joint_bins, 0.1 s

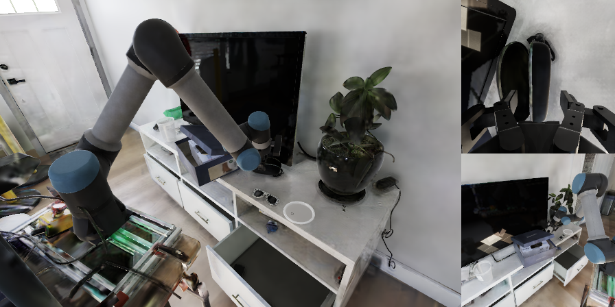R joints -227 -48 107 -162 -70 34, 590 -316 88, 39 9 -92, -90 -17 -40, 56. Camera -222 -631 678, 73 44 -52, 47 -88 -8

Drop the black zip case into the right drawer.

129 131 126 126 128 129 168
